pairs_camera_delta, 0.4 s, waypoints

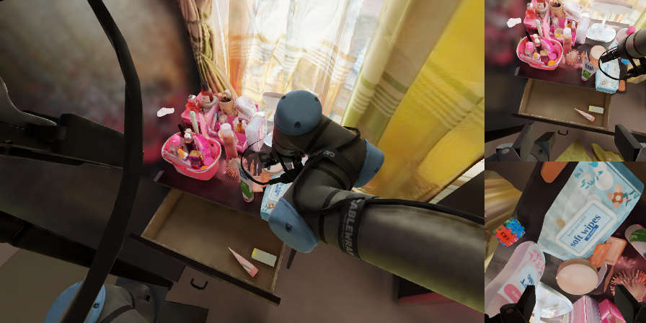R 121 4 659, 9 31 95, -96 27 0, 87. L -157 -5 250, 17 19 97, 98 10 -20, 88. Camera 696, -10 -58 -81

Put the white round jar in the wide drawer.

R: position x=-13 y=+1 z=+97 rotation rx=+8.3 ry=-0.4 rz=+7.7 grip=+1 | L: position x=+0 y=+0 z=+0 rotation rx=+0.0 ry=+0.0 rz=+0.1
